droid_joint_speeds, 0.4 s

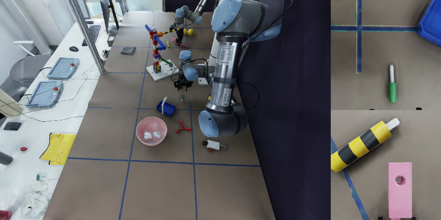R joints 29 -102 112 -60 112 93, 282 -439 23, -4 2 -100, -40 -91 0, 40. L joints -21 -99 -121 -94 -104 -167, 275 262 85, 0 0 -100, 100 4 0, 57. Camera 360 1117 1016, 3 -58 -82, -100 -4 -2

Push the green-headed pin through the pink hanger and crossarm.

[0.00, 0.00, -0.01, 0.01, 0.00, 0.00, 0.54, 0.00, 0.00, 0.00, 0.00, 0.00, 0.00, 0.35]
